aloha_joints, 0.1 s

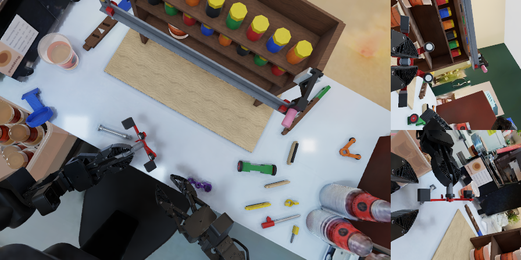R joints 48 -36 -11 -149 -32 34 39, 220 -73 160, 32 86 -39, 82 -46 -35, 40. L joints 47 20 -11 -115 -17 -40 -5, 247 53 171, 77 -63 12, -57 -76 -32, 12. Camera 303 -47 840, 12 -4 -99, 47 -88 9
[0.821, 0.350, -0.187, -2.006, -0.301, -0.706, -0.092, 0.11, 0.839, -0.623, -0.192, -2.606, -0.561, 0.599, 0.684, 0.38]

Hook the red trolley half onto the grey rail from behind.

[0.819, 0.353, -0.192, -2.006, -0.304, -0.704, -0.090, 0.00, 0.795, -0.625, -0.137, -2.593, -0.547, 0.613, 0.659, 0.39]
